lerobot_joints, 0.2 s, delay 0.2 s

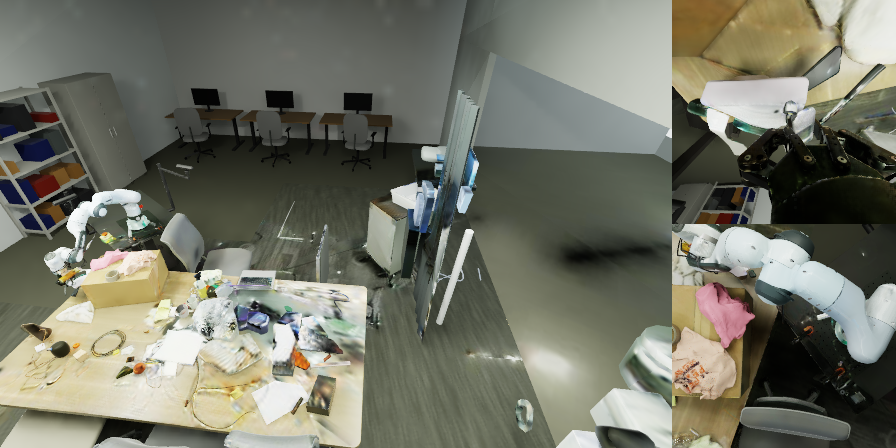R joints -61 65 -5 -69 -8 129 102, 668 263 130, 1 -23 -97, 94 33 -7, 40. Camera 523 3082 1971, -60 -56 -57, -68 73 0
{"j1.pos": -61.2, "j2.pos": 65.4, "j3.pos": -5.3, "j4.pos": -68.5, "j5.pos": -8.1, "j6.pos": 128.5, "j7.pos": 101.9, "grip.pos": 45}

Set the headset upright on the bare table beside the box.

{"j1.pos": -61.4, "j2.pos": 69.1, "j3.pos": -5.3, "j4.pos": -64.4, "j5.pos": -8.0, "j6.pos": 128.6, "j7.pos": 101.9, "grip.pos": 0}
